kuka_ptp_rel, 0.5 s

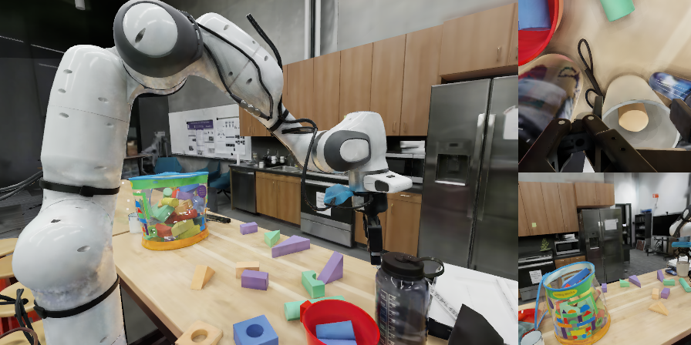R joints -31 13 -11 -116 -2 133 37, 450 -408 152, 0 -10 -100, 97 23 -2, 66. Camera -178 -470 452, 85 51 -15, 51 -86 -3

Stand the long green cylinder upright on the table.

PTP_REL {A1 -3.11, A2 9.74, A3 3.48, A4 7.77, A5 2.46, A6 -16.59, A7 -17.71}
GRIP(66.2)
